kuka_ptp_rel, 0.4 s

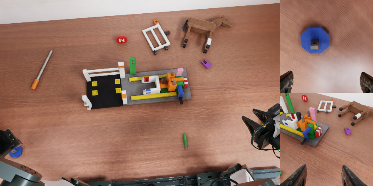R joints -67 62 44 -79 -64 -98, 191 -304 218, 80 41 -44, 46 -89 1, 39. L joints 59 99 66 -58 5 19, 163 493 81, 5 -7 -100, 63 -77 8, 72. Camera 49 61 910, 33 -4 -94, -8 -100 1

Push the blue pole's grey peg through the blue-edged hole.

R: PTP_REL {A1 0.06, A2 -0.08, A3 -0.03, A4 0.09, A5 0.03, A6 0.16}
R: GRIP(39.9)
L: PTP_REL {A1 -0.10, A2 0.63, A3 0.25, A4 0.66, A5 -0.98, A6 -1.50}
L: GRIP(71.8)
